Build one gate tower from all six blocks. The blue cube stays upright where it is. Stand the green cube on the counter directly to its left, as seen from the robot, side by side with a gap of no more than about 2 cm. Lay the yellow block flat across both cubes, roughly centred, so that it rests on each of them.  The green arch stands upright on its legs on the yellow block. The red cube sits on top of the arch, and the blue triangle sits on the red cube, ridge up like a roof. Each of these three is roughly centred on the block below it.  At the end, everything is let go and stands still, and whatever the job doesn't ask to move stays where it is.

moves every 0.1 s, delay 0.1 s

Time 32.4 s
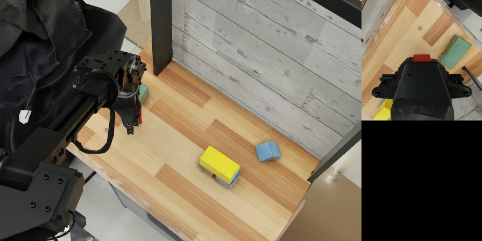C569 R484677324501600498506497400029

R518514510502504500490
R516516510501504500490
R511508509502503500490
R508506509
R508506510
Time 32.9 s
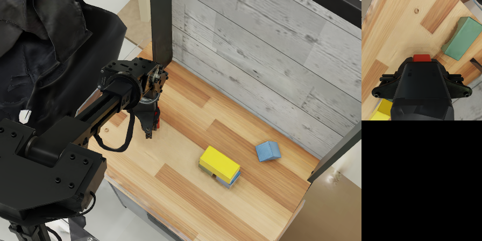C569 R490684325501600498502498400029

R508507509501502500490
R507506507
R506503506
R503503504
R502504502501502500490
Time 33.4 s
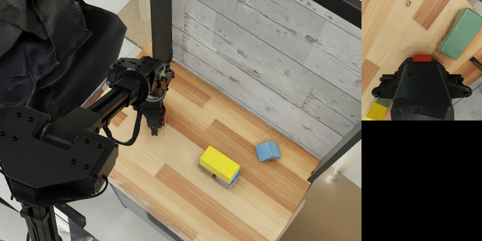C569 R492687328501600498501498400029

R501505500
R501505499499502500490
R502502501
R501501500
hold
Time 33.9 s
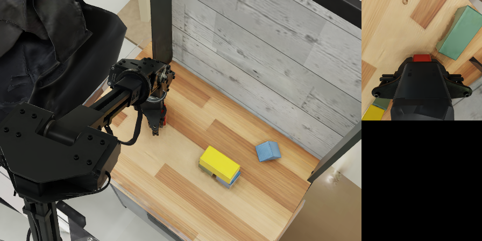C569 R492689328501600499501499400029

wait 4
R501501500500501501514
R501501500500501501514
R501501499500500500512
R500497501
R500497502
R500498502
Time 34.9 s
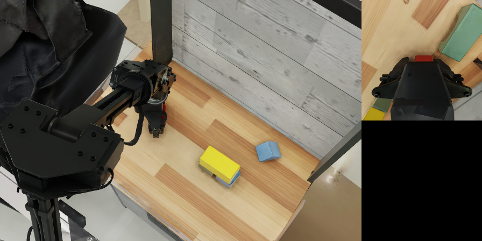C569 R492690327501600497501497400042

hold
R499493499499498499500
R497486498498495498500
R498475501499496499500
R500468504501498499500
R497460502503500498500
R492453497502501498500
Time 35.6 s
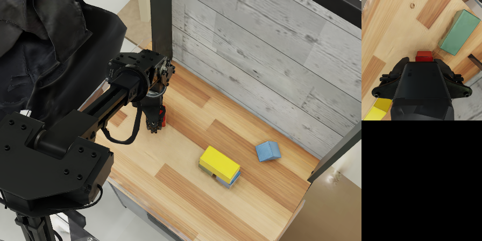C569 R492681327500600495501495400042

R485449501502505498500
R482448508502509498500
R480461517502510498500
R479475523501510498500
R483485519500507499500
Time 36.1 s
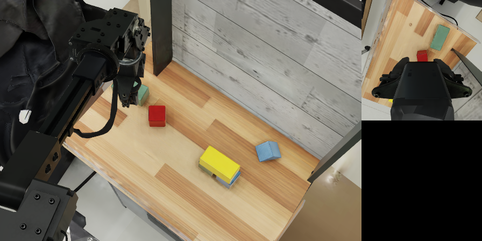C569 R484659330501600497486498401042

R489507515500507500500
R493528512499510501500
R493536513499510502500
R494523507499506501500
R497523504499505500500
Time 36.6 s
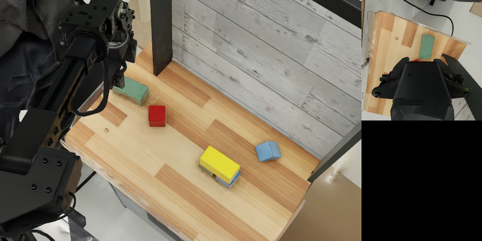C569 R480664337501600499471499404042

R500525504499507500500
R500528502498507501500
R499520500498505500500
R499516499498504500500
R499515501499504500500
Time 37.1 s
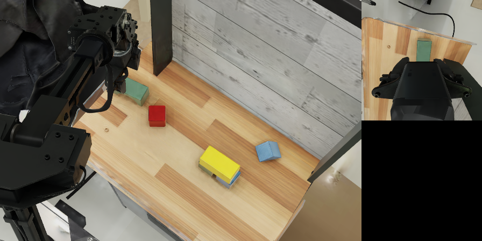C569 R480674340501600499461499408042

R499515500499503500500
R499512499499503500500
R499511499
R499508499
R499508498
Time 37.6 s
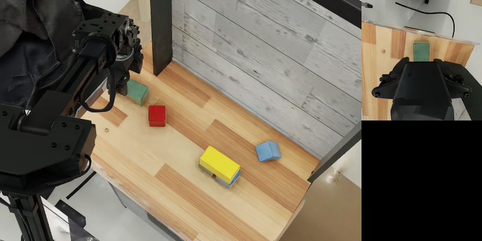C569 R480679340501600499457499410042

R499509499
R499510499499501500500
R499509498
R499506497
R499503498
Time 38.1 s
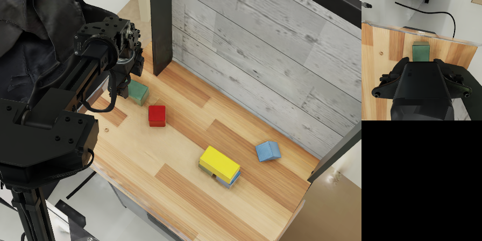C569 R480681341501600499457499410042

R499503499
R499503499
R499502499
R499502499
R499502499
hold
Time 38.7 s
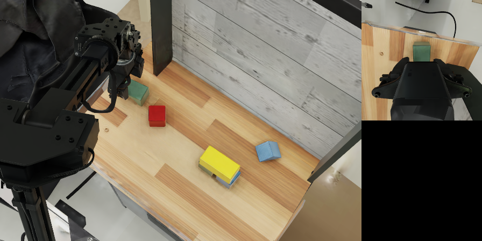C569 R480682340501600498456499410042

hold
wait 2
R500506500
R500513500
R500515499
R500514499500501500500
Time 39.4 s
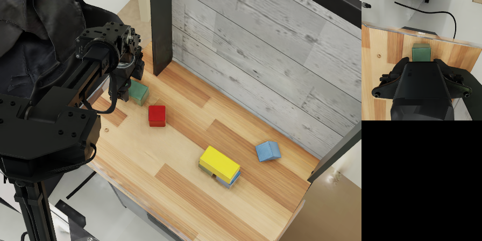C569 R480685340501600498456499410042

R500509499
R500505499
R500502500500500500460
R500500500500500500460
R500500500500500500471
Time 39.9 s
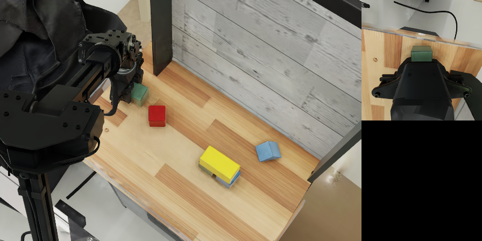C569 R480689340501600498456499410030

R500500500500500500471
R500500500500500500471
R500493502
R501484504501500500490
R497478496
R494475487500501500490
R498466477500503500490
R504463470501504500490
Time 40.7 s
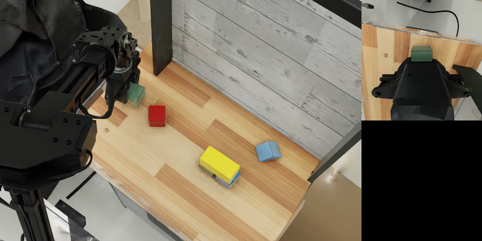C569 R479683336500600497454497411030

R513463466502504500490
R521467463
R525475466
R524481471502502500490
R522485475501503500490
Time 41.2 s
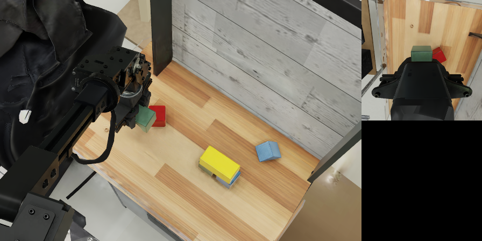C569 R486669320500600497450498413030

R524487475
R526489474502502500490
R526490474502503499490
R527489477501503499490
R529489480501502499490
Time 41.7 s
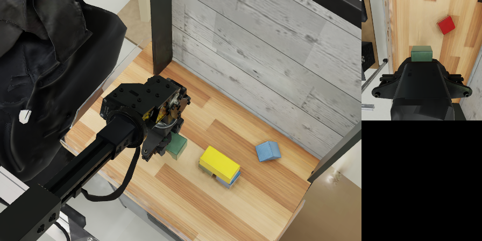C569 R498665308500600498447498415030

R531489481502502499490
R533495487502502499490
R532500494502503498490
R528503497
R517502498
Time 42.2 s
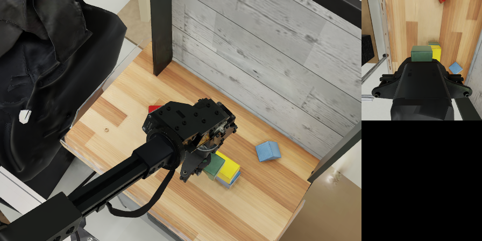C569 R512664301500600498443498418030

R514502504
R513503508
R513504508
R511503506
R508501504
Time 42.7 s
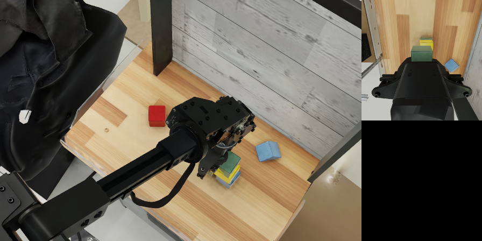C569 R517666303499600498443498418030

R505502501
R503503500500499500490
R502504498
R501505498
R501503499
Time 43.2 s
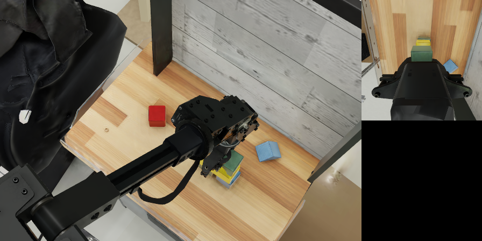C569 R518668304500600498443498418030

R501502499
R501501499
R501500499
R502499499
R502499499
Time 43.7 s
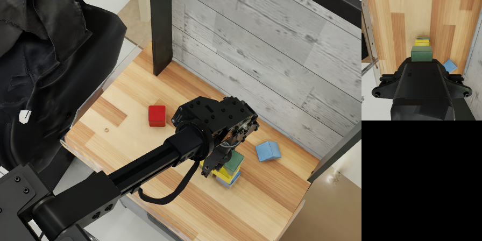C569 R519669304500600499443499418030

hold
hold
hold
hold
R500506499500502500490
R500512500499504500490
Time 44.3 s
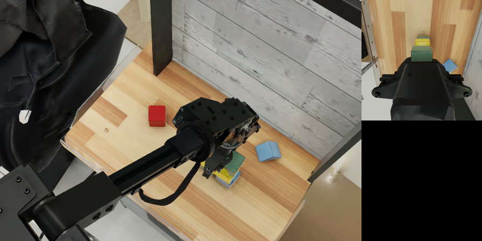C569 R519669304501600499444499417030

R500513499499503501490
R500511499
R500508499
R499507499
R499504500500502500514
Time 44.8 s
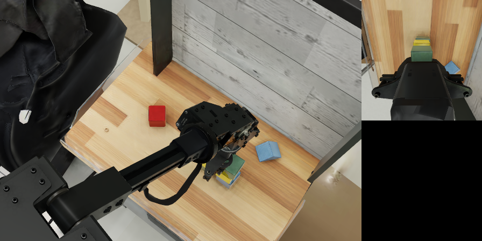C569 R519674303500600498443499418030

R499502500500502500514
R499501500500501500512
hold
hold
hold
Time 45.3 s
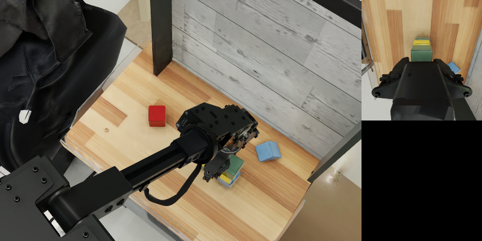C569 R519674303500600499443499418043

hold
R501492501
R502484502501500499500
R502474502
R502465503502501499500
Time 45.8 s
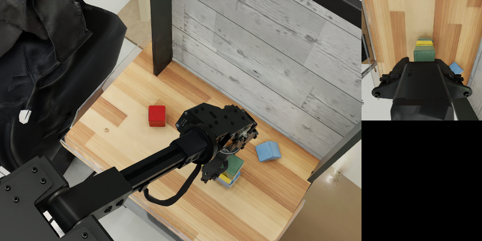C569 R519673303498600497442496419043

R495466509502508498500
R489472515501514498500
R482489520500515499500
R476503523499515500500
R475506523499514500500
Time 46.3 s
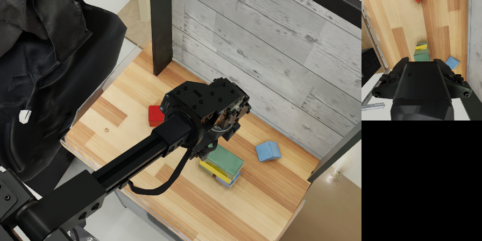C569 R514663308499600498424498436043

R476506523500514499500
R476506524500515499500
R477506525500515500500
R478510524500515500500
R478514523500515500500
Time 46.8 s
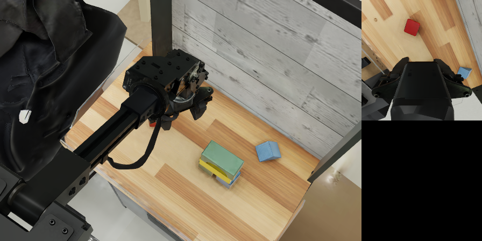C569 R502666319499600498407499464043

R480518518499514500500
R483519513498512500500
R487515509499509500500
R492514506499507500500
R495514504499506500500
